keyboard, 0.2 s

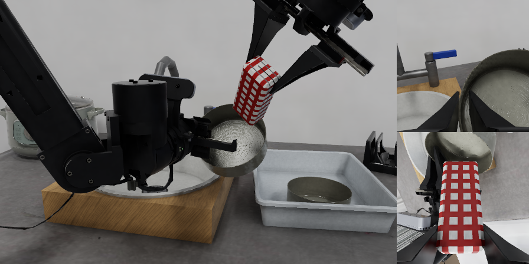R 80 36 409, -53 79 30, 63 61 -49, 42. L 6 136 538, 43 3 90, 90 7 -43, 9. Camera 311, 0 26 97, 100 0 0

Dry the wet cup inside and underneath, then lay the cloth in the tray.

R> a13 f6 w20 k7 e7 j3 x42 L> d2 s3 l1 x9
